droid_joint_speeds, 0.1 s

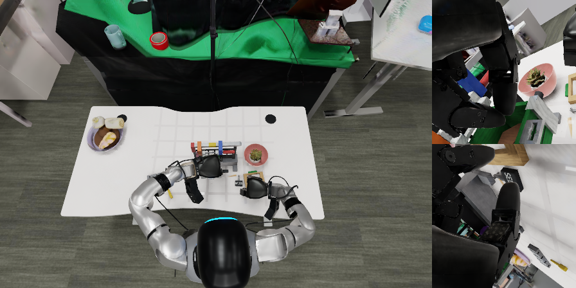R joints -15 -54 35 15 -99 -36 -54, 246 -153 42, 41 8 -91, -11 99 4, 27, tips -8 69 128, 0 106 126, -44 50 62. L joints -71 48 -81 4 41 -21 16, 305 8 171, 34 -4 -94, 22 97 4, 2, tips -14 -79 123, -8 -87 118, -52 -47 58. Camera 1 3 1077, 42 -2 -91, -8 -100 -2

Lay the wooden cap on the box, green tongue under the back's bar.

[-0.15, -0.01, 0.34, 0.04, 0.01, 0.23, -0.02, 0.67, 0.000, 0.000, 0.000, 0.000, 0.000, 0.000, 0.000, 0.000, 0.000, 0.00, 0.00, 0.00, 0.00, 0.00, 0.00, 0.00, 1.00, 0.000, 0.000, 0.000, 0.000, 0.000, 0.000, 0.000, 0.000, 0.000]
